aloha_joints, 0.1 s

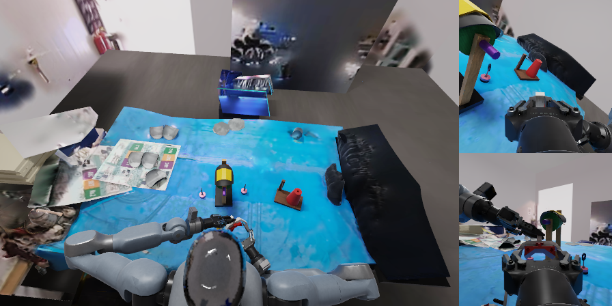R joints -27 24 -81 125 14 34 55, 313 -64 155, 81 58 0, 58 -81 0, 79. L joints 11 -23 54 -131 -89 7 -4, 343 -47 188, 35 -86 -36, -71 -50 50, 20. Camera -56 -20 1242, 62 1 -79, 6 -100 3
[0.187, -0.401, 0.935, -2.281, -1.553, 0.121, -0.064, 0.19, -0.468, 0.413, -1.407, 2.181, 0.248, 0.595, 0.960, 0.77]

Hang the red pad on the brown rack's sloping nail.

[0.187, -0.401, 0.935, -2.281, -1.553, 0.121, -0.064, 0.07, -0.463, 0.415, -1.405, 2.183, 0.253, 0.582, 0.958, 0.54]
